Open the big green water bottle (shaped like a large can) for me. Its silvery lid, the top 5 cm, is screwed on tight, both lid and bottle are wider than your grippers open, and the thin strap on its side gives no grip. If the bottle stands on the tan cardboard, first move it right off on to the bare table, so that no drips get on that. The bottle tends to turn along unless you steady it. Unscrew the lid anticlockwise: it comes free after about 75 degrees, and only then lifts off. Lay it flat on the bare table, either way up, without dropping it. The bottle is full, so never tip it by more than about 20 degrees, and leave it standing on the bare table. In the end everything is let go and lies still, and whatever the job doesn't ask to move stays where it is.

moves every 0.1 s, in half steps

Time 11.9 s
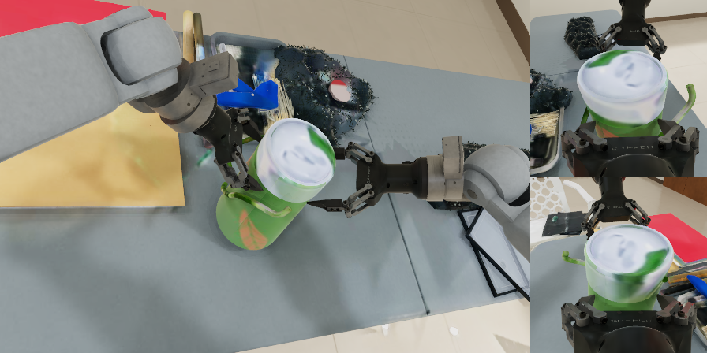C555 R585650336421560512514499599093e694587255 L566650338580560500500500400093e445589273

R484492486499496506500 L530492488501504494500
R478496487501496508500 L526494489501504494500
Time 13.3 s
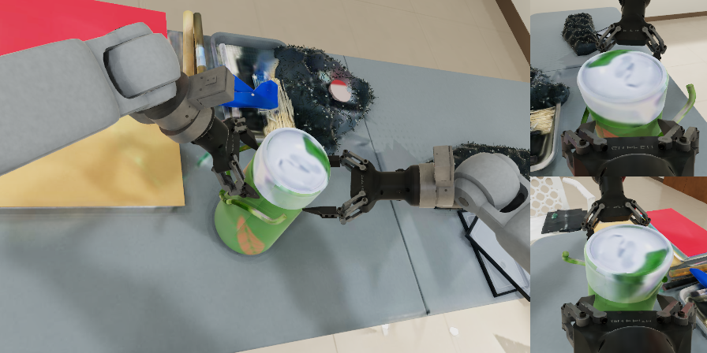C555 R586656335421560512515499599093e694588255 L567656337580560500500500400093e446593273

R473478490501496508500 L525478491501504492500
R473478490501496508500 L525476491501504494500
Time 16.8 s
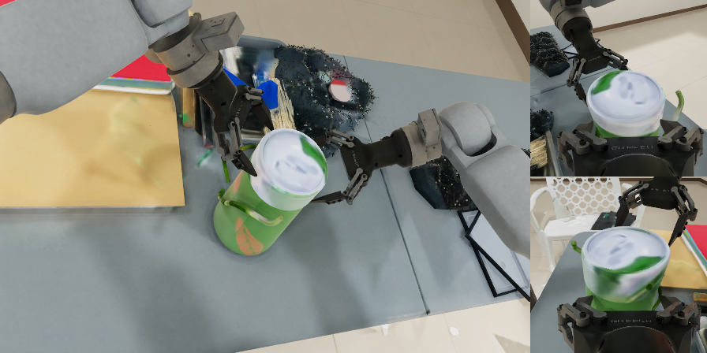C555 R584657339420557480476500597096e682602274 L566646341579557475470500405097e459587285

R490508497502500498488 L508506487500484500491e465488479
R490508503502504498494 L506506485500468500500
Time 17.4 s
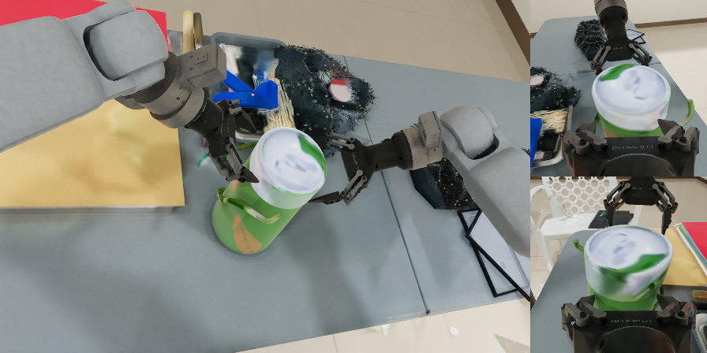C555 R584657339420558483478500598093e683600273 L563648340581558505506500400093e442587271

R490504499500502502500e504486501 L528490460501468496500
R488504498500504502500e506486501 L532492460501468496500
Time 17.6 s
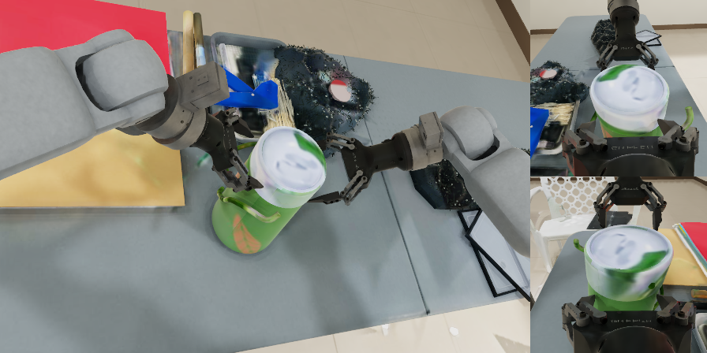C555 R584657339420557483479500598092e683599273 L563648338580558516520500402093e437589266

R488506496 L530490462501466496500
R493504493 L518494470500464498500
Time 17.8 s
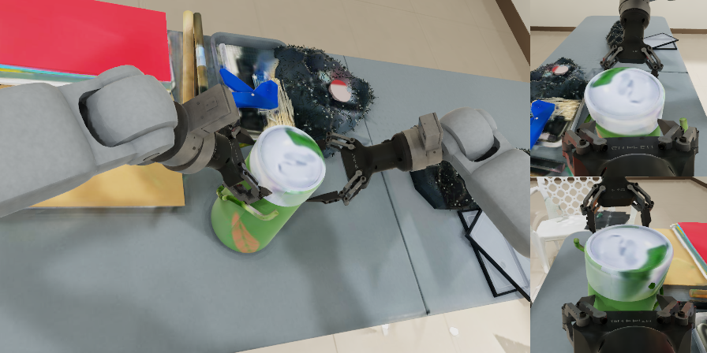C555 R584657339419557485481499598092e684598273 L565648335576557530537500407092e435593261

R491506493500502500500 L524496471502466498500
R489506492 L526496473502466498500
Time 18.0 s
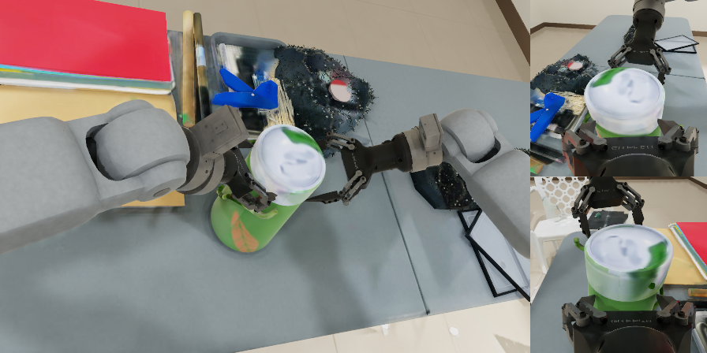C555 R584657340419557486482499598092e684598272 L566648335571557541550501413093e434596259

R487506490500502500500 L526496471500466498500e510520503
R485508490 L530498472500466498500e520516519
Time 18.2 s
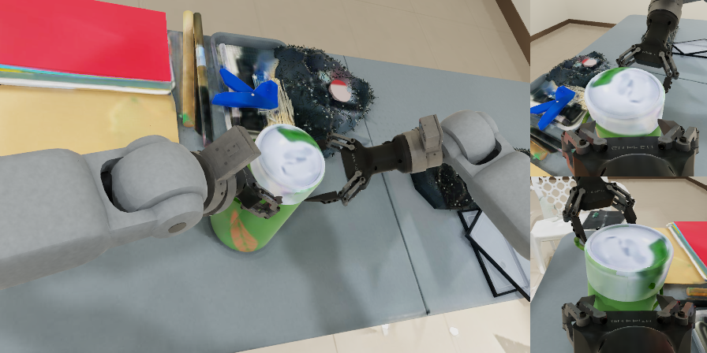C555 R584657340419558488484499599092e685598272 L566648334564557551562501422093e435599259

R486510488 L532500472500468498500
R486508486498500502500 L534500471500468498500
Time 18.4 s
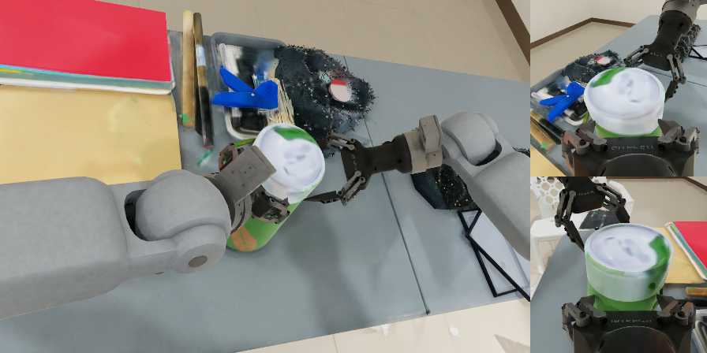C555 R584657340419558488485498599092e685597271 L567648333556557560572502431093e438602261

R488508486 L530498474498482498500
R488506486 L528496472497486495500e530502532
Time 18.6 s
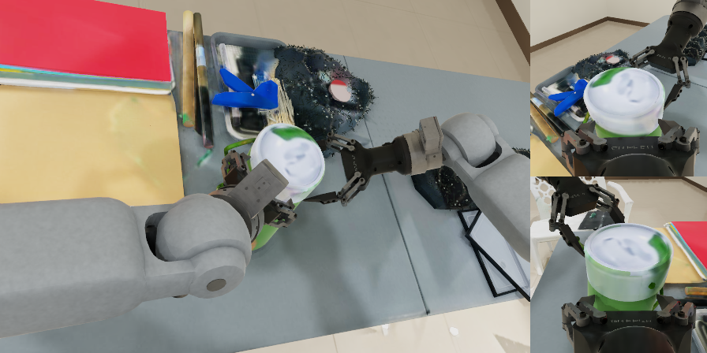C555 R583658340419557489486499599092e685597271 L568648333550557565578502438094e441605263

R490506486498500500500 L530496472497478495500e542508542
R488506486e502492500 L532498474498484498500
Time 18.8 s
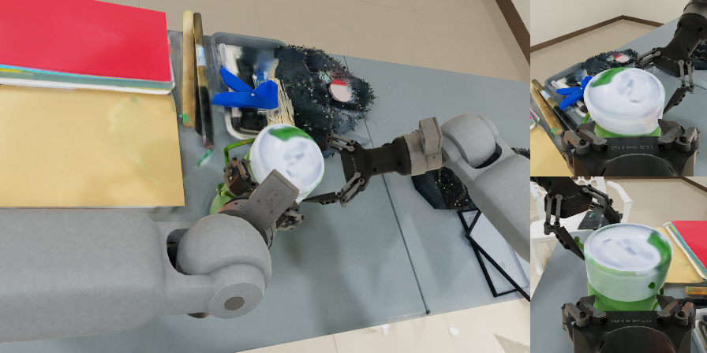C555 R583658340419558490486499599092e686597271 L569648332544557570584502445094e445606267

R488508486 L535500479499482496500
R486508488 L537502481499476496500
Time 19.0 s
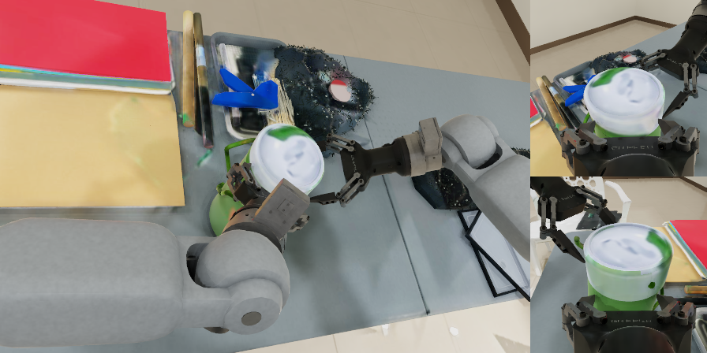C555 R583658340419558490487499599092e686596270 L569648332537556574589502454094e450609270

R486506486500498502500 L537502481499482496500
R486506486 L531502482
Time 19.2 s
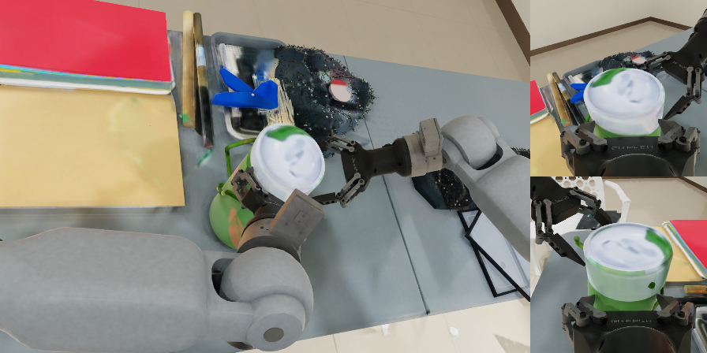C555 R584658340419558491488499599092e686596270 L570648331532556577592502461094e455613272

R486506486 L527502484496506497500e511500510
R486506486 L527502484496506497500e507496507
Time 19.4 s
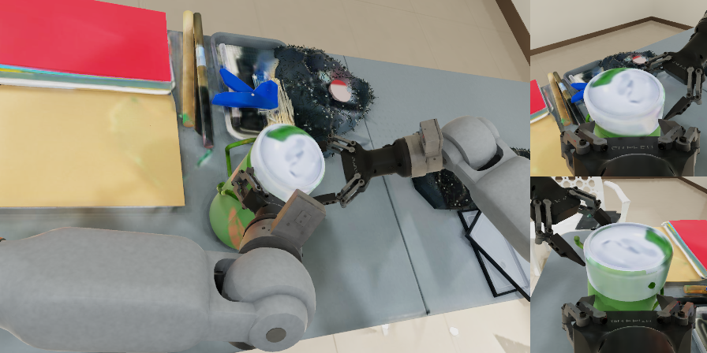C555 R584658340419558491488498599092e686596270 L570648331531556577592502461094e456613272

R486506486 L527504484499506496500
R500500500500500500500 L500500500500500500500
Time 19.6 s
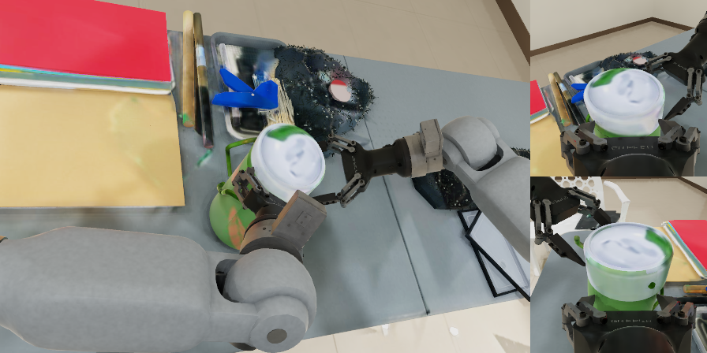C555 R584658340419558491488498599092e686596270 L571648332531556577592502461094e456612273

hold
L502500498
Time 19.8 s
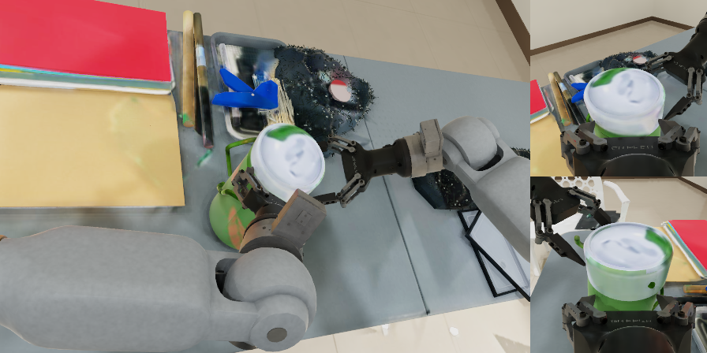C555 R584658340419558491488498599092e686596270 L570648332531556577592502461094e456612273

L503498496
L503498496
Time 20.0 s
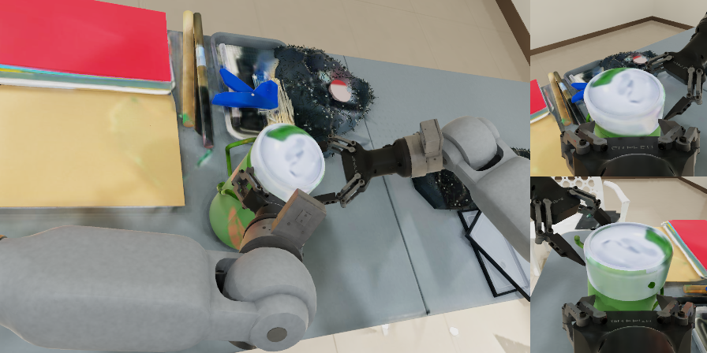C555 R584658340419558491488498599091e686596270 L570648332531556577592502461094e456612273

L502500498
L504498499
L504498499
L504498499
L505498497
L505498497
L504498499
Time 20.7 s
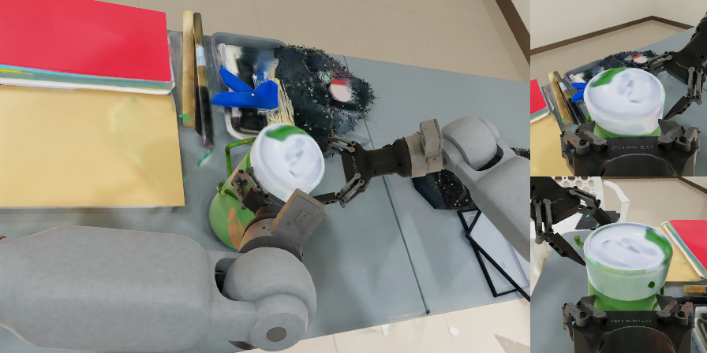C555 R584658340419558491488498599091e686596270 L570648332531556577592502461094e456612273

R511500506498500500514 L498498484500500498514
R523500511498500500511 L490498468499500496508
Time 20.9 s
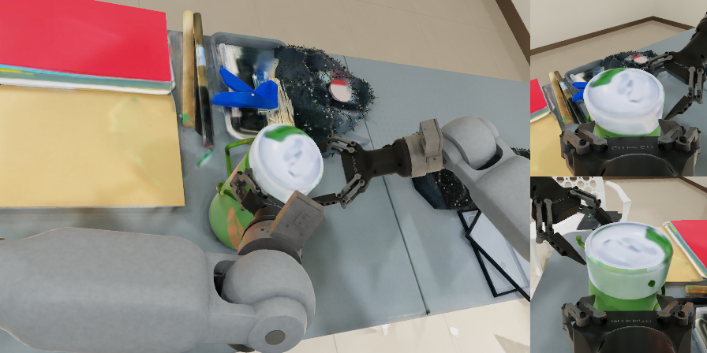C555 R584658339419557490487499599092e686596270 L570648331531556577592502461095e456612272

R522494515500498500509 L487498476499516496506
R514484514500496500500 L484498496498532498500
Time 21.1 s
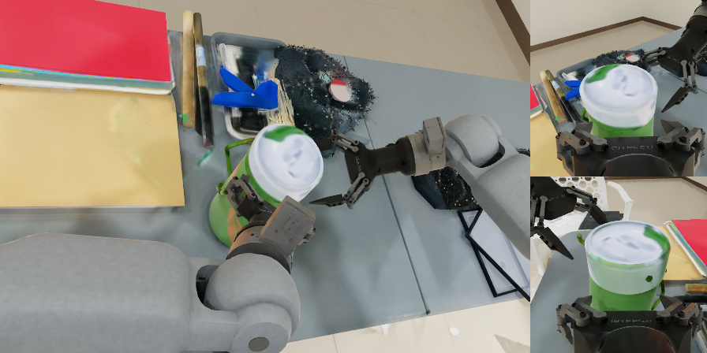C555 R586657340419557488485500599101e686596271 L569648328539557573588499453101e449609268

R506480513500496500500 L476496511500534502500
R506480515502496500500 L480494511502534502500
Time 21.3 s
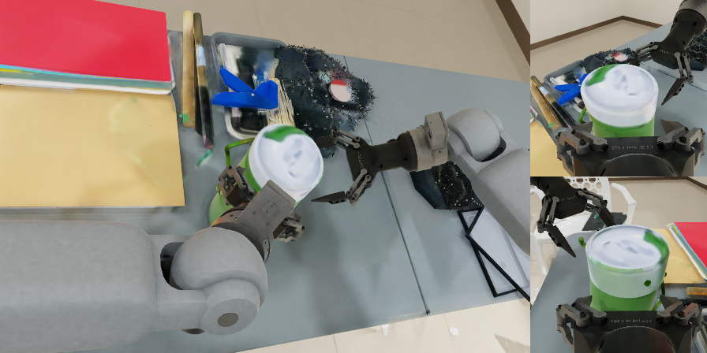C555 R586656340419557486483500599101e685596272 L568648328546557568583500445101e443605265

R506482513502496498500 L480496515502534500500
R506480513502494498500 L477502517500532500500
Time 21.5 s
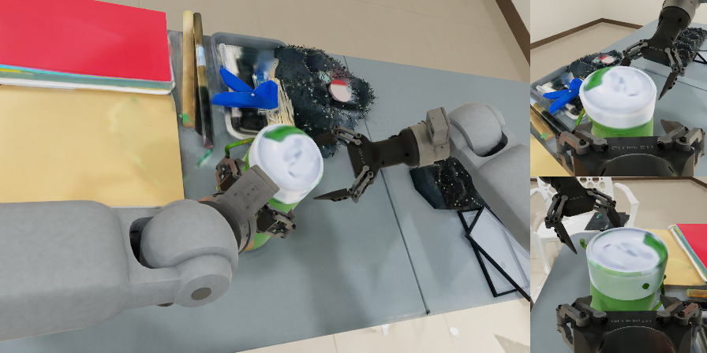C555 R586654341420557484480500598101e684596274 L567647329557556560573499432101e436598260

R506480513500494500500 L477502519500532502500e464436481
R506480515502496500500 L479502519502534502500e475436490
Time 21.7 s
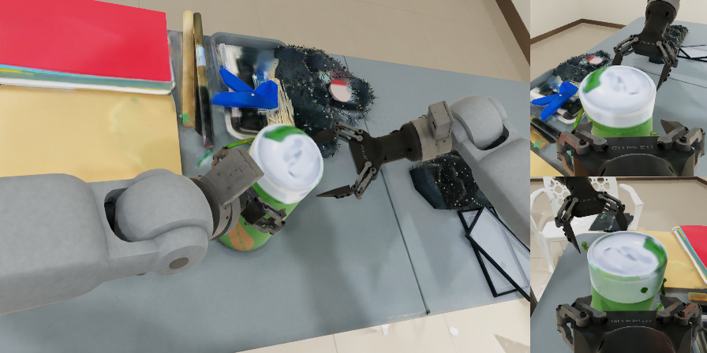C555 R586652341420557482478500597101e683596275 L566647330564556552563499422101e432592258

R504480513502496500500e496486516 L478500525502534502500
R504478513502496500500e495482518 L480504525500532502500
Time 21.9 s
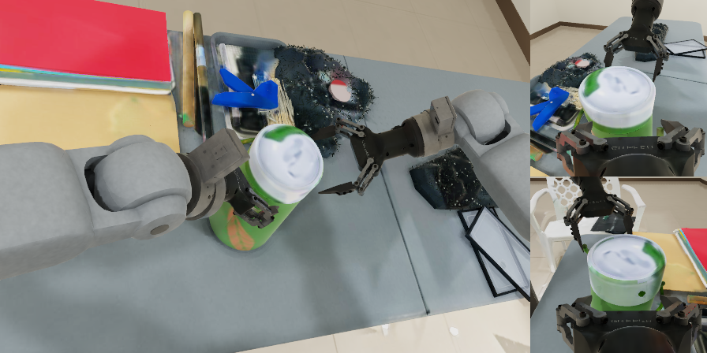C555 R585650342420557480475499597101e683595277 L564647331571556543552500415101e431587258

R507482511500494498500 L482500530500532502500
R507482511500494500500 L482502528500532502500
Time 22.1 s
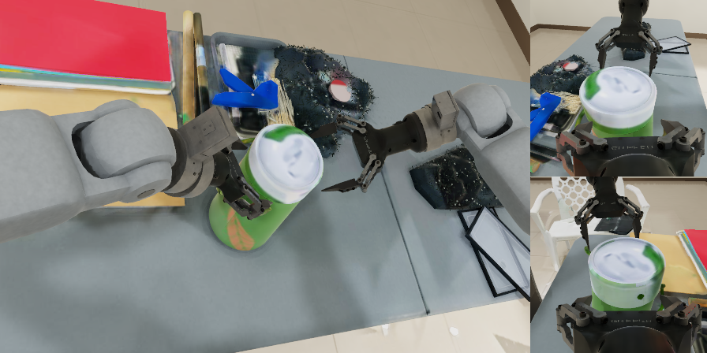C555 R586648342421557478473500596101e682594278 L563647332575556533541500409101e431585259

R491488507 L498500528502516500500
R483496504 L513502524
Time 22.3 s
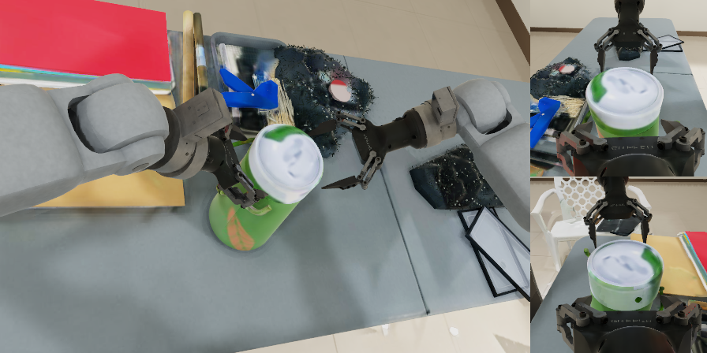C555 R584648342421557477472500596101e681595279 L563647335577556531537500407101e433584261

R482496499 L523502507
R492498501500502498485e502486502 L512502504500500500485
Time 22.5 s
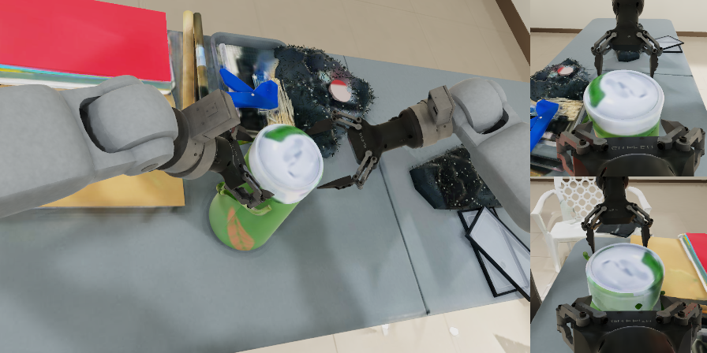C555 R583647342421557477472500596101e681595280 L565647336577556531537500407101e434584263

R500500502500502498485e504486501 L502500502500500500485e503492507
R506498503500500500488 L502500498500500500488e501492504
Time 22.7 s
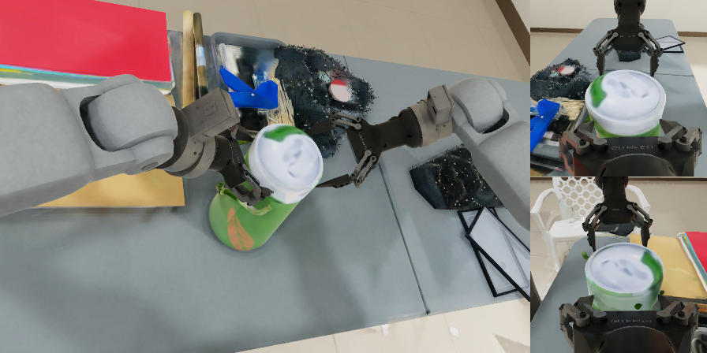C555 R582648342421557478472500596096e681593280 L565647336577556531537500407097e434583263

R504498503500500500491 L503500496500502500489
R502498502500500500491 L505500497500502500490
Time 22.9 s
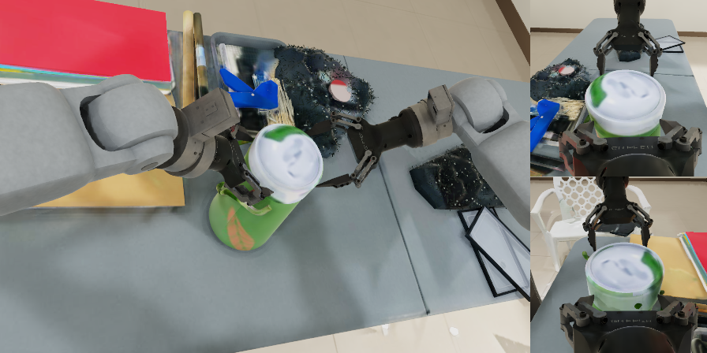C555 R582648342421557477472500596095e681593280 L565647336577556531537500407097e434583263

R502498502500502500492 L504500499500500500490
R502490502 L502492498
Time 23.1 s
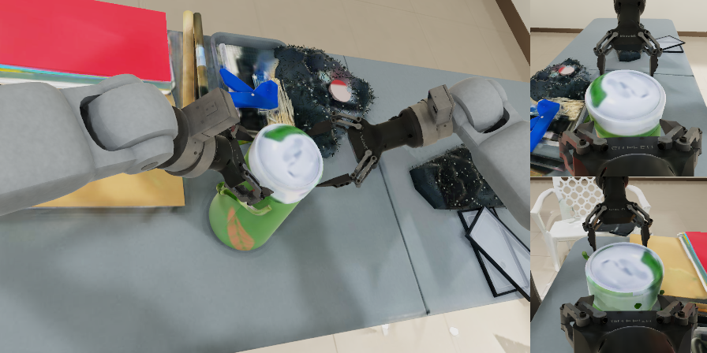C555 R583648342421557478473500596094e681593280 L565647336576556531537500407097e434583263

R500482500 L503484496
R500474502 L502474498
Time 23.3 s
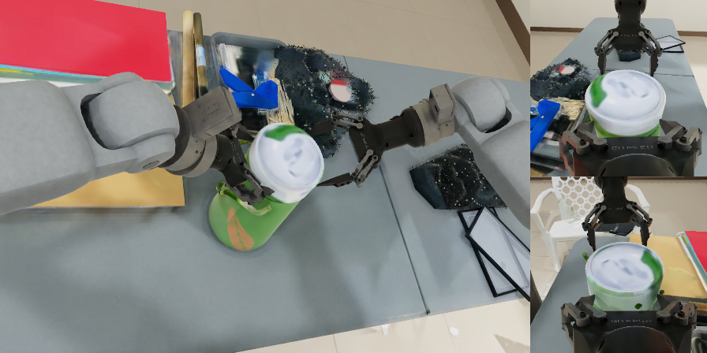C555 R583646342421558478473500596093e682593280 L565646336576557531538500407097e434582263

R500470502502500502504 L504470499
R500478502 L504480499
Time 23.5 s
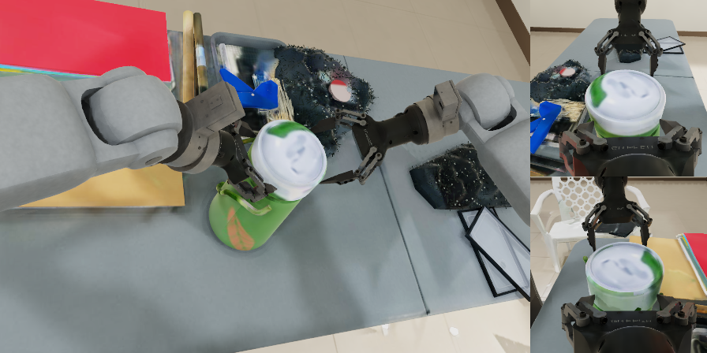C555 R583644342421558478473500596093e682592280 L565644336576557531538500407097e434581263

R500488502e502488502 L505490497
R498494502e502488502 L503494496
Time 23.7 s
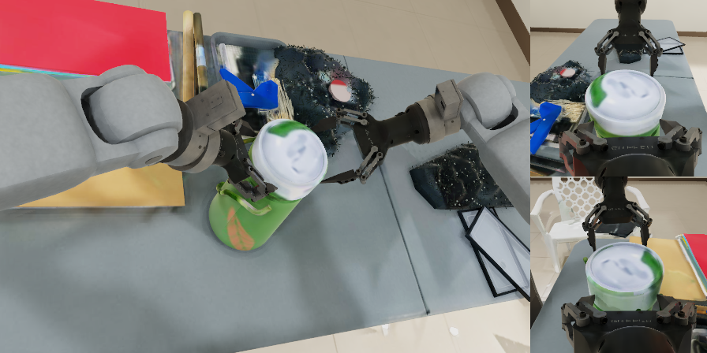C555 R583644342421557478473500596093e682591280 L565643336576557531538500407097e434581263

R500494502 L502494498
R500494502 L502496498
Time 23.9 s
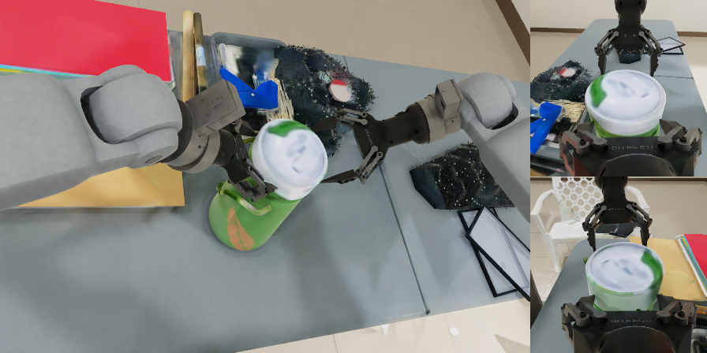C555 R583644342421557478473500596093e682591280 L565643336576557531538500407097e434581263

R500494502 L504496499
R500496502 L502496498
L502496498
L502498498
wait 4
R498480500 L502480498
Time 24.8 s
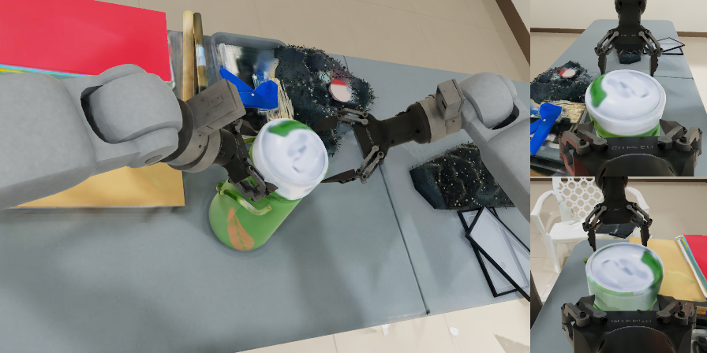C555 R583643342421557478473500596093e682591280 L565643337576557531538501407097e434581263

R498462500 L502462498
R498448502 L502448498
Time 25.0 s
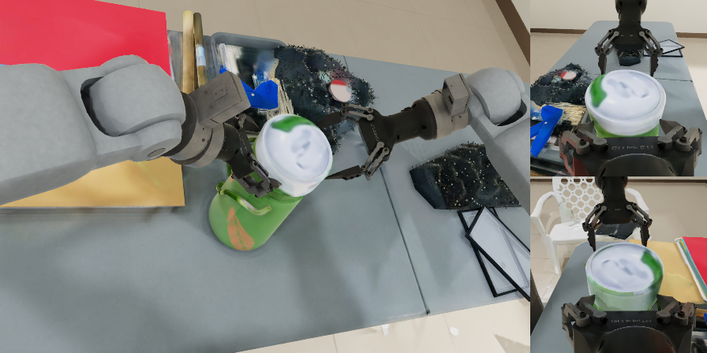C555 R583640342421557478473500596092e683590279 L565639336576557531538500407097e433580263

R498446502 L502446498
R487454476 L489456474e484466482
